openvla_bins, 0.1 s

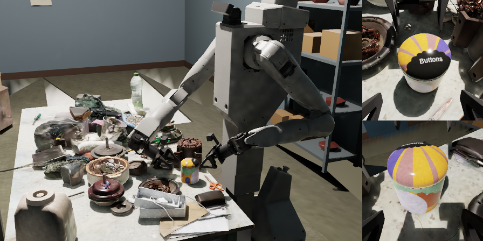R -38 207 1875, 87 48 -11, -30 33 -89, 89. L 112 187 1815, -76 45 46, 35 -32 88, 89. Camera 912, 0 -94 -34

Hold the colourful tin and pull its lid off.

129 130 128 128 128 129 255 125 129 129 128 128 128 252
